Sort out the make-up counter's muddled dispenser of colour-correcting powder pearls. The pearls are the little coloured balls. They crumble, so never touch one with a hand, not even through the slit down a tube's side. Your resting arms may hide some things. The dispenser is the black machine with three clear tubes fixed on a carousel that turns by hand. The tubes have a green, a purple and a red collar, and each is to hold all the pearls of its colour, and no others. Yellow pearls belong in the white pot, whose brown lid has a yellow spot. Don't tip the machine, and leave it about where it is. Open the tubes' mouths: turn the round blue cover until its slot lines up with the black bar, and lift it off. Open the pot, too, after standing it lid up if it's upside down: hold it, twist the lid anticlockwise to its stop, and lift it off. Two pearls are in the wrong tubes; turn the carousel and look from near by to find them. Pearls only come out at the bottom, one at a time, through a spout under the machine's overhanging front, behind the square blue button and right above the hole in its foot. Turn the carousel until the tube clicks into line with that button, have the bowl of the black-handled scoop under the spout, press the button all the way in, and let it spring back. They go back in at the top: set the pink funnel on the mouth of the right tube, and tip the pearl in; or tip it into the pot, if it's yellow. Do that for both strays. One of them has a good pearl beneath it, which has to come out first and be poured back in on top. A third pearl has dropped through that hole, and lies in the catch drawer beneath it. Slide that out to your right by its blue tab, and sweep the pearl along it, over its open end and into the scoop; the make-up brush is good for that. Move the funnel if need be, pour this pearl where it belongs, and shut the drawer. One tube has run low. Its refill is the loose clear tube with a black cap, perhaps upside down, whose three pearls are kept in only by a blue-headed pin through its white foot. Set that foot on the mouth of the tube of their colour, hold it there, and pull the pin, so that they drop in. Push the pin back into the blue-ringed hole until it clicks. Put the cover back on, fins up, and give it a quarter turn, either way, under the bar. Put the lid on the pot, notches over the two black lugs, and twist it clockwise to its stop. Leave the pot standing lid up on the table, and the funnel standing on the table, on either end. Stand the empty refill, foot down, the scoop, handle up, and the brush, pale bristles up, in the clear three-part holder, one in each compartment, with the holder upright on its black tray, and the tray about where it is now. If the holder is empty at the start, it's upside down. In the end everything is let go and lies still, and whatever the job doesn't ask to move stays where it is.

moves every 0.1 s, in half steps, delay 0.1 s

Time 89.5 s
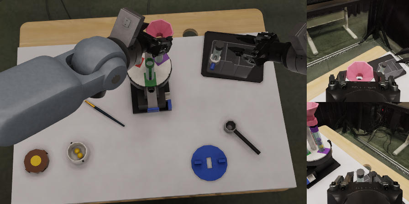C571 R556744378441564549563500577037e637650272 L508717372537571560586499448064e416630273

L498506498
L498510498502500500490
L498512498
L498514496
L498514498
L498516498
L498514498
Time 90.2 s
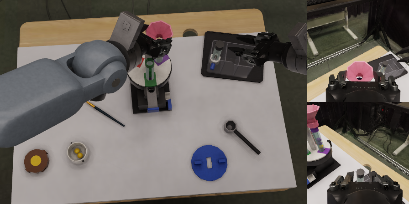C571 R556744378441564549563500577037e637650272 L508720372537570561585500448064e415631273

L500512498
L500514498
L500514498
L498512498
L498512498
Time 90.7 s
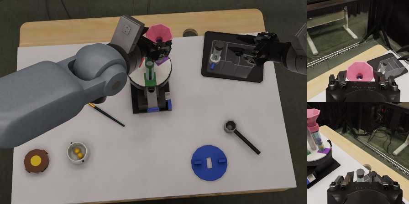C571 R556744378441564549563500577037e637650272 L508722372537570561585500448064e416633273

L498510496
L496508496
L496508496
L496508496
L496508496
L496508496
L496508496
L498508496
L498508496
R505502488500502500492 L498508498498500502514
R509504474500502500492 L498508498498500502514
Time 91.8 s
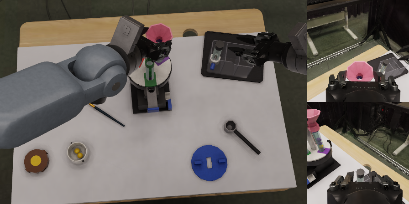C571 R556744378441564549564500577036e637650271 L508723372537570561585500448064e415633273

R515510453500502500494 L496500492498500500512
R519514437 L498480494
R515512439 L498476494
R515510441500502500500e535512448 L497468486
R517510437e537516440 L491460480
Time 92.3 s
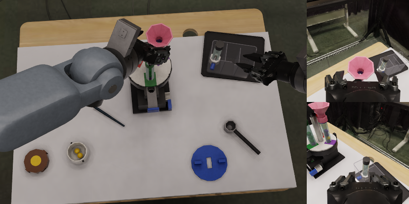C571 R561746366442564550565499576029e644650262 L506723369536571560586500448077e414632272

R518516429500502502500 L491456478
R506508456 L499470486
R508510456500502502500 L502476492
R517516445 L500478492
R524526429500504502500 L498474494
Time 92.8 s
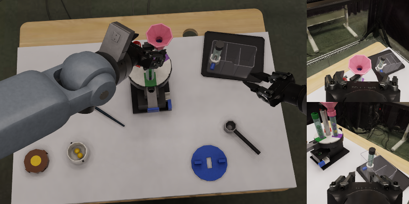C571 R566748353443563553567499574029e651652249 L503718365537571560586500448077e410630267

R518524431 L502480496
R518528431498502500500 L504486502
R518528433500504500500 L506488504
R518530433 L504488504
R518534433498502502500 L504488504
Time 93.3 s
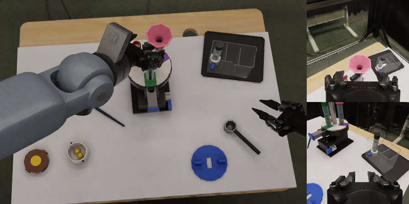C571 R572754336444562555569498572029e656653236 L503716364537571560586500448077e409629266

R521534437 L506488504
R512522461 L506488504
R512524461500504502500 L504488504
R515530451 L504488504
R521544435 L506488504
